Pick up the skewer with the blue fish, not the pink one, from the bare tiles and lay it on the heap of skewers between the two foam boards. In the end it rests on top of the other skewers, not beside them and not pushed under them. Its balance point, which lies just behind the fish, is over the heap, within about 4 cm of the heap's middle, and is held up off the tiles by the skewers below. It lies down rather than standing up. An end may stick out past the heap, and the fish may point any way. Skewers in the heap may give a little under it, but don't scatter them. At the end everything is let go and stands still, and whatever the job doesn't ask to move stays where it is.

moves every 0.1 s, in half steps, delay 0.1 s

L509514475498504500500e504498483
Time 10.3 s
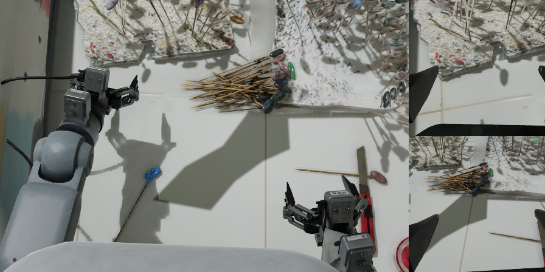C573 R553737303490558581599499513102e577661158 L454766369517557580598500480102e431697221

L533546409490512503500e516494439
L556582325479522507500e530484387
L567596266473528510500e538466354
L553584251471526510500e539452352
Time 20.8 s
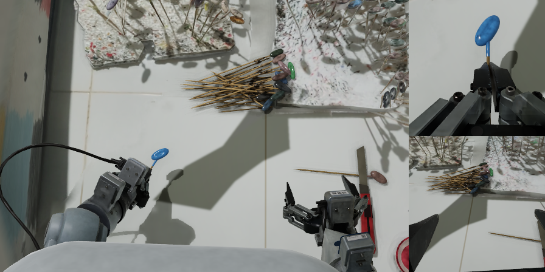C573 R553737303490558581599499513102e577661158 L476780317533576556586499449003e444690192

L616520590502500486498e509540598
L636522603500502488498e512540624
L635524608497504494498e512534642
L625522607496506501498e513524650
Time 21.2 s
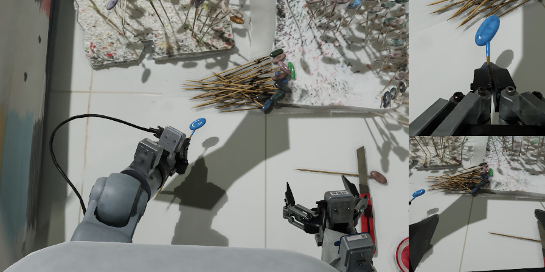C573 R553737303490558581599499513102e577661158 L499783336540572557587492451003e445696211

L598520602497504506498e511510648
L566520592498504512498e509498636
L536520578500504516498e509490618
L514514563500502516498e506486590
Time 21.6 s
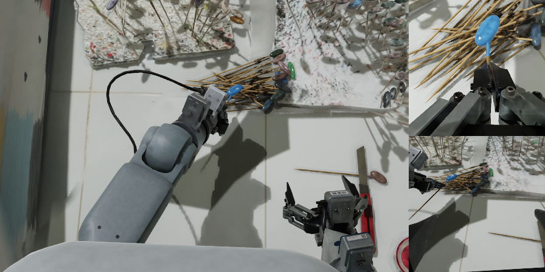C573 R553737303490558581599499513102e577661158 L517785357537574556586495449003e448698239

L503512536500502512498e505490554
L500508512e503496522
L498508498
L498506496
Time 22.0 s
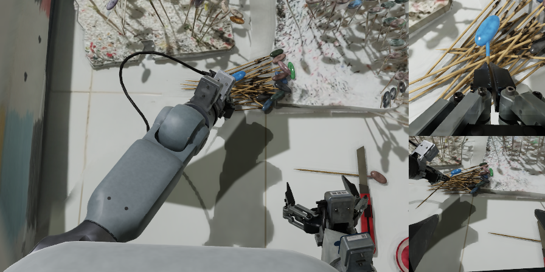C573 R553737303490558581599499513102e577661158 L518787364533576556586500449003e449697250

L498504498
hold
hold
hold
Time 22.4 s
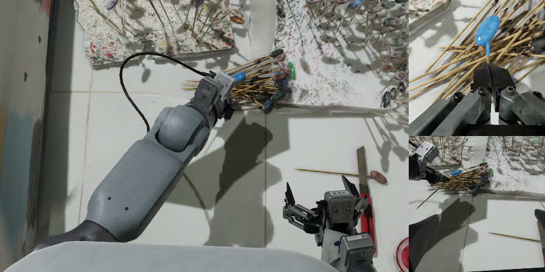C573 R553737303490558581599499513102e577661158 L518787364533576555586500449003e449697250

hold
L500506500
L500514500
L500514500
L502510498e480494521
L504504499500500498514e478494519
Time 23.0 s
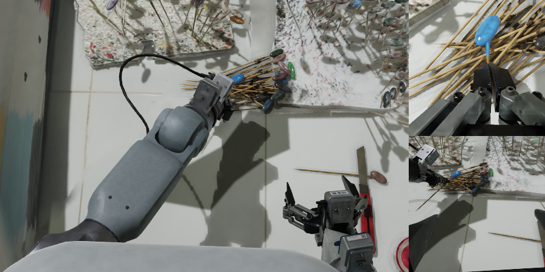C573 R553737303490558581599499513102e577661158 L518789364533577555586500449003e449697251

L498502502500502502514
L502500500500500500510
hold
hold
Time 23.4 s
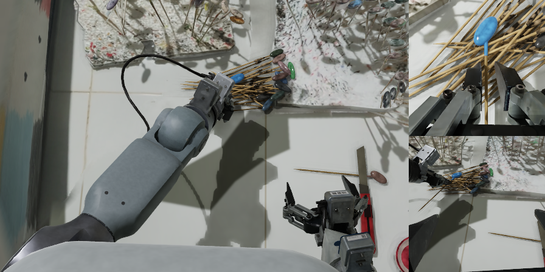C573 R553737303490558581599499513102e577661158 L517790364533577555586500449015e446696253

hold
hold
L502486498500500500509
L502474498500500500509
L499448494504500498520
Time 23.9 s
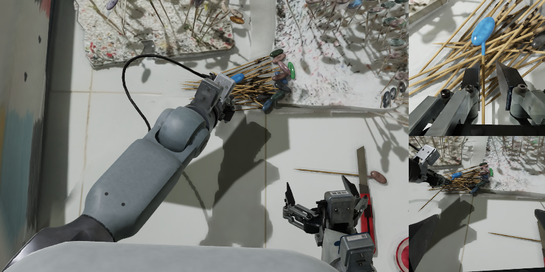C573 R553737303490558581599499513102e577661158 L518788363533577555586500449020e445696252

L494428487507500495515e441500481
L495424476511500493521e430500473
L498428470515502494514
L509458475507502495509
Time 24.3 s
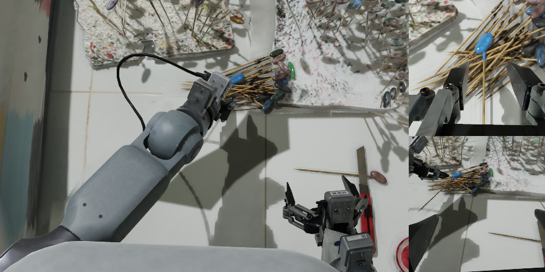C573 R553737303490558581599499513102e577661158 L516776360535572560586500449044e436696248

L505486491e487498496
L499494504
L497496504
hold
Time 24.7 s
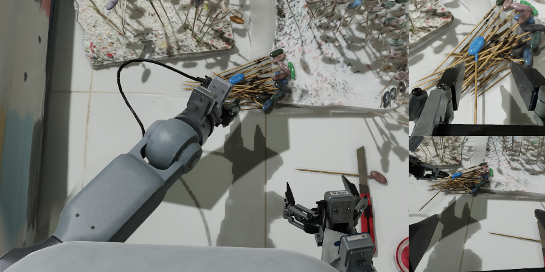C573 R553737303490558581599499513102e577661158 L517773358537571560586499449049e433697245

hold
hold
hold
hold
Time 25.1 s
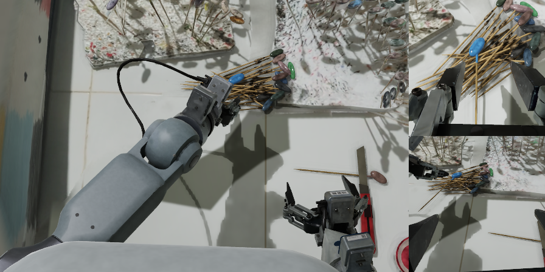C573 R553737303490558581599499513102e577661158 L517772358537571561586499449049e433697245

hold
hold
hold
hold
